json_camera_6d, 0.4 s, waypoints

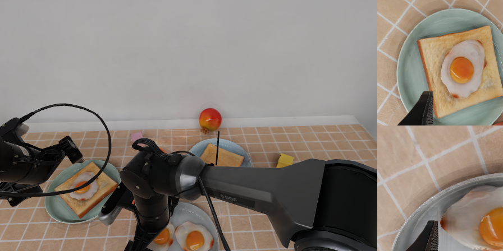R -67 231 504, -2 74 68, 36 -63 69, 96. L -276 99 493, 0 29 96, 77 -61 19, 95. Camera 544, 1 -73 -68
{"right": {"position": [-0.067, 0.231, 0.504], "rotation": [-0.933, -0.254, 0.254, 0.359, -0.627, 0.691], "gripper": 0.096}, "left": {"position": [-0.276, 0.099, 0.493], "rotation": [-0.637, -0.738, 0.223, 0.771, -0.608, 0.189], "gripper": 0.095}}

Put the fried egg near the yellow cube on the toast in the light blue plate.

{"right": {"position": [-0.066, 0.248, 0.518], "rotation": [-0.929, -0.265, 0.260, 0.370, -0.624, 0.688], "gripper": 0.097}, "left": {"position": [-0.276, 0.099, 0.493], "rotation": [-0.638, -0.737, 0.223, 0.770, -0.609, 0.189], "gripper": 0.096}}
